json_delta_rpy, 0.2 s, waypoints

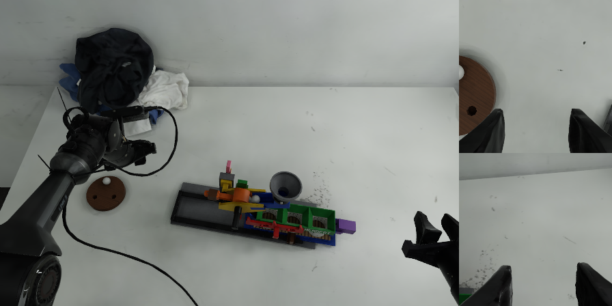R 234 -324 262, 90 -12 -42, -12 -99 2, 36. L 437 256 147, 37 4 -93, 20 -98 4, 39. Camera 18 25 774, 57 0 -82, 0 -100 0

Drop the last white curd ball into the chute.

{"right": {"position": {"x": 0.0, "y": -0.2, "z": 0.0}, "rotation": {"roll": 0.0, "pitch": 0.0, "yaw": -0.1}, "grip": 0.37}, "left": {"position": {"x": 3.7, "y": 64.1, "z": -42.2}, "rotation": {"roll": 0.0, "pitch": 4.9, "yaw": 11.6}, "grip": 0.40}}
